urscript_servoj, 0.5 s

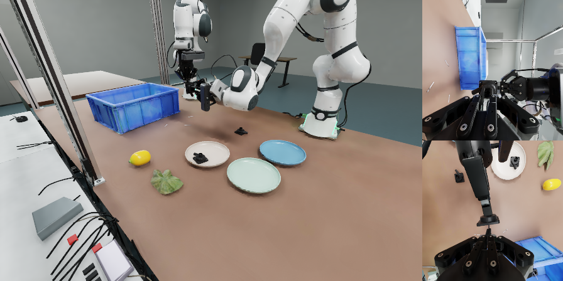R joints 76 16 -33 -104 9 116 -40, 424 -77 258, 1 -2 -100, 99 -16 1, 2. L joints -31 24 -5 -126 -120 109 63, 431 -17 246, 1 -100 0, 1 0 100, 18. Camera 1082 696 479, -64 -59 -49, -67 74 0
servoj([1.3346, 0.2828, -0.5713, -1.8083, 0.1589, 2.0269, -0.6939]) # right
rq_move(251) # right
servoj([-0.5357, 0.4166, -0.0821, -2.1906, -2.0929, 1.8990, 1.1033]) # left
rq_move(204) # left

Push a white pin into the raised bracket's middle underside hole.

servoj([1.2947, 0.3221, -0.5465, -1.7546, 0.1813, 2.0011, -0.8449]) # right
rq_move(255) # right
servoj([-0.5355, 0.4169, -0.0824, -2.1906, -2.0929, 1.8977, 1.1032]) # left
rq_move(255) # left
